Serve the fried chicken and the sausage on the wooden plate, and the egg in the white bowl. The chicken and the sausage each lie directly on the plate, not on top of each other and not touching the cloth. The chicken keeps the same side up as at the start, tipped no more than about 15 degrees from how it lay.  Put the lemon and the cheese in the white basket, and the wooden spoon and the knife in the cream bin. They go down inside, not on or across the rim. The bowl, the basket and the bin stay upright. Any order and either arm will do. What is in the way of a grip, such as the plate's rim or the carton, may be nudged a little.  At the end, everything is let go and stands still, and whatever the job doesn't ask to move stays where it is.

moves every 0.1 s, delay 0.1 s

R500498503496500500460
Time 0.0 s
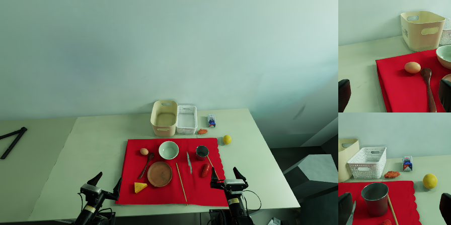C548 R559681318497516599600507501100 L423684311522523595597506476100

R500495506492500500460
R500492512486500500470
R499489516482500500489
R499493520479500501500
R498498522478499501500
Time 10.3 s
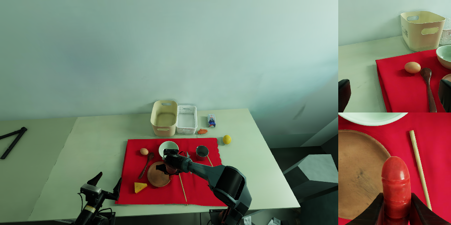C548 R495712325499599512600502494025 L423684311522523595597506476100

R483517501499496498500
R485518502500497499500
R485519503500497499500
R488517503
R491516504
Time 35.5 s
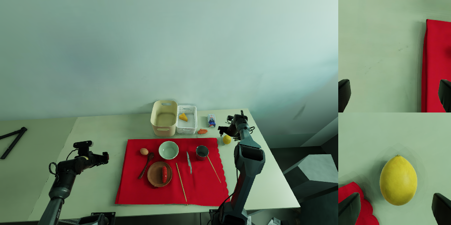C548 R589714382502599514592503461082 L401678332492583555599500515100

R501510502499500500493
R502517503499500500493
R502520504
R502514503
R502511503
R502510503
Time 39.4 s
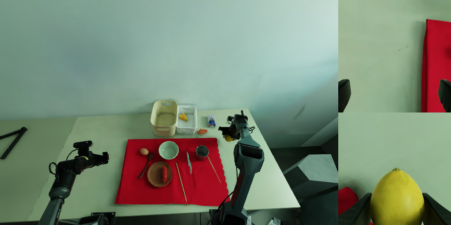C548 R591716383502599512592503461053 L401678332492583555599500515100

R500497501
hold
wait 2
R494497504501499501500
R488494508502497501500
R478490513503493501500
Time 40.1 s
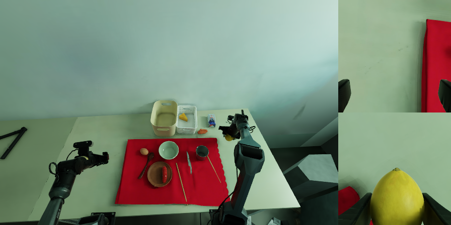C548 R591714383502599513592503461053 L401678332492583555599500515100

R469487517505491502500
R464485519505489502500
R463484520505488503500
R464484521505488503500
R464485521505488503500
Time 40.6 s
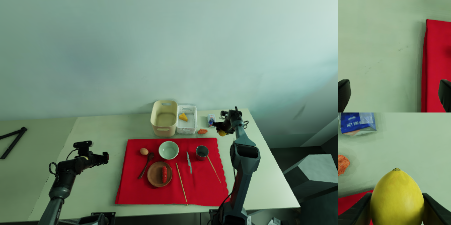C548 R579708390498598520596508473053 L401678332492583555599500515100

R464488521505488502500
R464492521505488502500
R464494521505488502500
R464494521506488502500
R464494521506488502500
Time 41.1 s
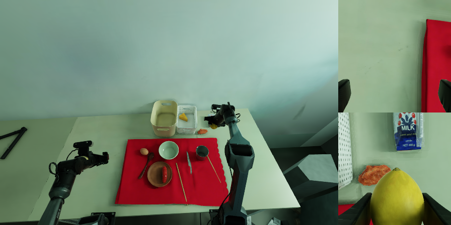C548 R565701399491595529599512489053 L401678332492583555599500515100

R464494522507488502500
R463495522507488502500
R462496521507488502500
R461498520507488501500
R460500520507487501500
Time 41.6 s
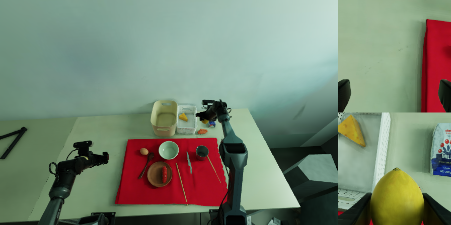C548 R550696407484592536599515505053 L401678332492583555599500515100

R459505519507487501500
R459509518506486502500
R460517516505486501500
R462523515504487501500
R466530512502488500500
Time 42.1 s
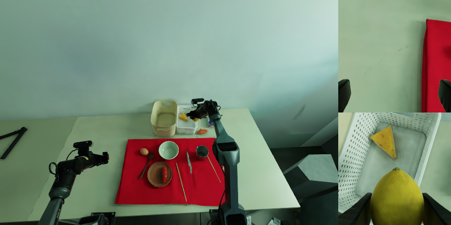C548 R534697413475589539596516524053 L401678332492583555599500515100

R470533509501489500500
R480525507500492500500
R484523506500493500500
R486522505500494500500
R487522503500495500500
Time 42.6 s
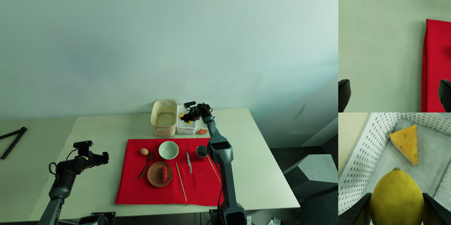C548 R525707415471589536592516535053 L401678332492583555599500515100

R488521502500495500500
R490519503500497501500
R492517504
R494515504
R494514505
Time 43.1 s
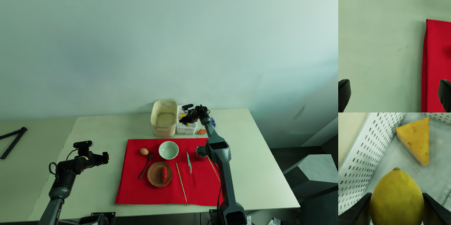C548 R522713414470590533591517539053 L401678332492583555599500515100

R494514504501498500500
R494515503
R494514503
R495510504
R496506504
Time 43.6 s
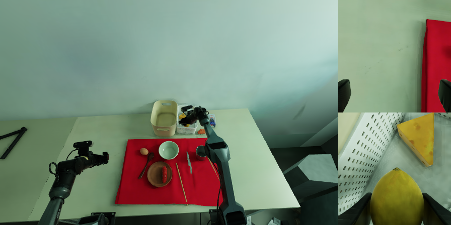C548 R521717415470590532590516539053 L401678332492583555599500515100

R496505504
R496505503
R497505503
R497505503
R497505502
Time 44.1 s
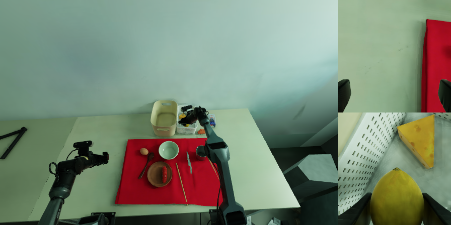C548 R521717415469589533590516540053 L401678332492583555599500515100

R498504501
hold
hold
hold
hold
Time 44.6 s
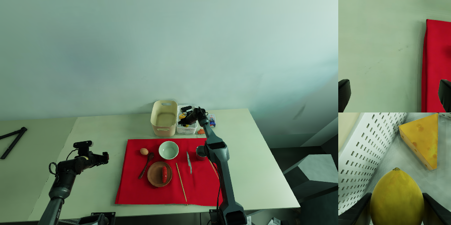C548 R520719415469589533590516540053 L401678332492583555599500515100

hold
R500499500500500500518
R500499500500500500518
R500500500500500500510
R501501499
R501502499
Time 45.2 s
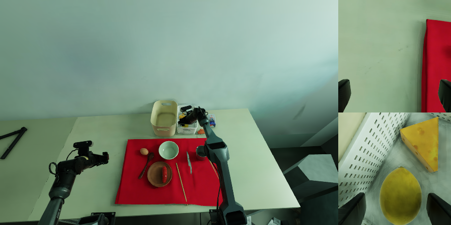C548 R520718416469589533590516540069 L401678332492583555599500515100

R501502499
R503494498
R504487496
R506476494498505501500
R508466491497510502500
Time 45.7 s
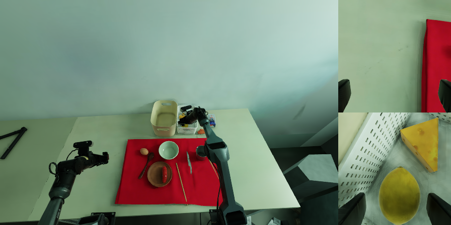C548 R520716416469589534590516541069 L401678332492583555599500515100

R512465490495516504500
R515469490494520505500
R517477489492523505500
R519483489491524505500
R520486489491524505500
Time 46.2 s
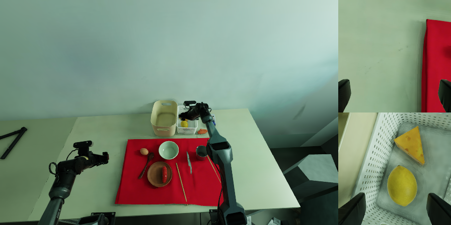C548 R523703414470588537595524519069 L401678332492583555599500515100

R520488490492524505500
R522491490492524505500
R523494490492524505500
R524498491492524505500
R525501491491524505500
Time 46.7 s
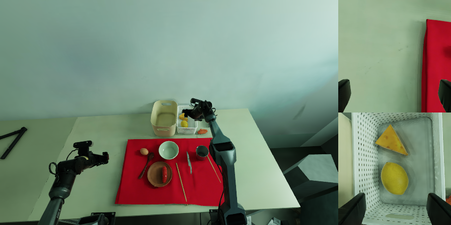C548 R529698411475589537594532486069 L401678332492583555599500515100

R526503492491524505500
R527504492491524505500
R527505491491524505500
R527506491492524505500
R526506491492524505500
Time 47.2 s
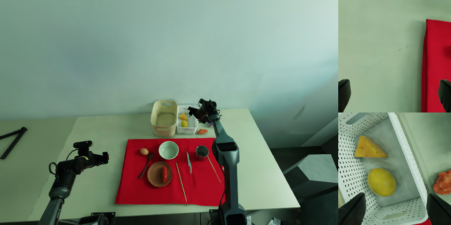C548 R538698410480591536581536454069 L401678332492583555599500515100

R525506491492524505500
R524506492492524505500
R523507491492524504500
R522510490491524504500
R521512489491524504500
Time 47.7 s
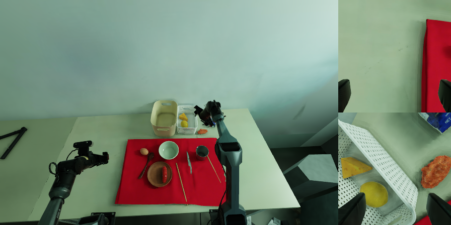C548 R546700409484593533559536428069 L401678332492583555599500515100

R520516488490524504500
R518520487489523504500
R514523487489521504500
R511527486488518503500
R509529486488515503500
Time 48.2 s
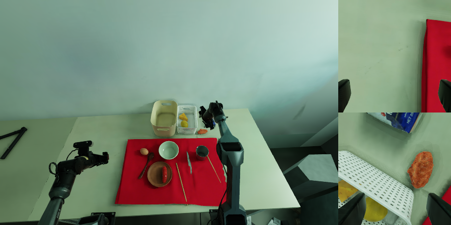C548 R551704406487595529531532410069 L401678332492583555599500515100

R507524488490510501500
R506521489492507500500
R505519490493505500500
R505519490493504499500
R505518491493503499500
